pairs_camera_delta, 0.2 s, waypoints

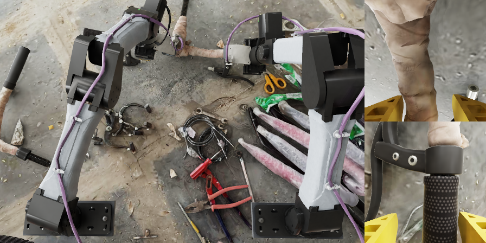R 209 -206 923, -16 -14 98, 1 -99 -14, 53. L -120 -253 968, -12 0 99, -14 99 -1, 42. Camera 921, 0 -25 -97

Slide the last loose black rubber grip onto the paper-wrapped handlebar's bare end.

R: position x=+19 y=+10 z=-61 rotation rx=-0.1 ry=+0.0 rz=+1.8 grip=+1 | L: position x=-5 y=-6 z=-4 rotation rx=+1.6 ry=+0.6 rz=-1.3 grip=-1
